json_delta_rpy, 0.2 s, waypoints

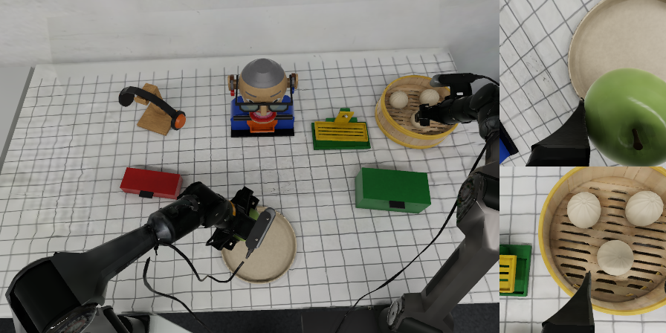R 497 -485 104, 46 0 -89, 1 -100 1, 76. L 225 31 102, 13 -27 -95, -81 52 -26, 75. Camera 4 3 857, 44 1 -90, -3 -100 -3

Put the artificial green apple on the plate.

{"right": {"position": {"x": 0.0, "y": -0.2, "z": 0.1}, "grip": 0.75}, "left": {"position": {"x": -2.1, "y": -7.3, "z": -6.9}, "rotation": {"roll": -0.3, "pitch": -0.3, "yaw": -1.1}, "grip": 0.70}}
